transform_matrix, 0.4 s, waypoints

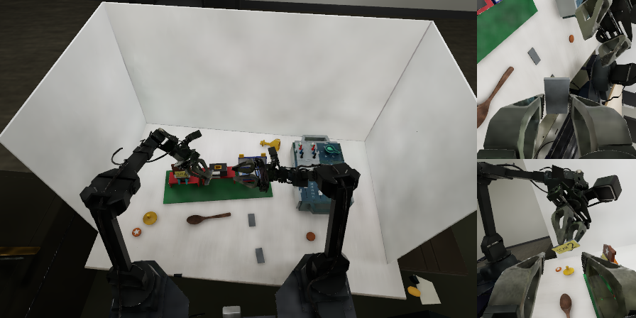R 334 -31 253, 0 99 17, 95 6 -32, 47. L 336 75 240, -38 -69 -61, -37 -49 79, 27. Camera -167 -8 1059, 57 -4 -82, -6 -100 1
right matrix: 0.323 0.946 -0.002 0.334 -0.156 0.056 0.986 -0.031 0.933 -0.319 0.166 0.253; gripper: 0.047
left matrix: 0.848 -0.371 -0.379 0.336 -0.525 -0.493 -0.693 0.075 0.070 0.787 -0.613 0.240; gripper: 0.027

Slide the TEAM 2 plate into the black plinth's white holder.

right matrix: 0.579 0.811 0.085 0.334 -0.269 0.092 0.959 -0.005 0.769 -0.578 0.272 0.245; gripper: 0.046
left matrix: 0.673 -0.485 -0.558 0.348 -0.726 -0.291 -0.623 0.114 0.140 0.824 -0.549 0.223; gripper: 0.000
